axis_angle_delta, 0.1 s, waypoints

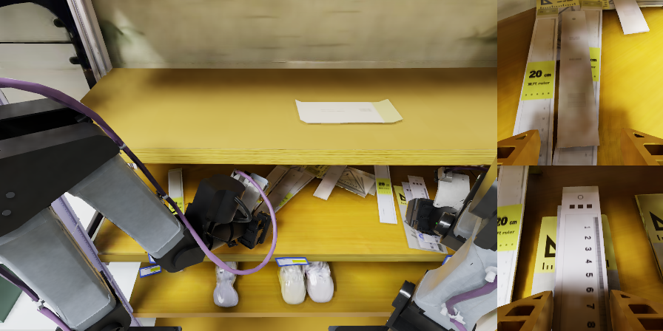R 265 -378 31, 80 -17 -58, -22 -98 -2, 34. L 255 -8 39, 69 -51 -50, -59 -80 0, 51. Camera -155 6 526, 76 1 -65, 0 -100 -1

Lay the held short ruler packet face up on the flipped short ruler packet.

right position: 0.2 0.2 -1.0; rotation: -0.38 -0.02 0.93 1.7; gripper: 2.4
left position: 0.5 -0.1 -0.4; rotation: 0.98 0.00 0.19 0.8; gripper: 5.0
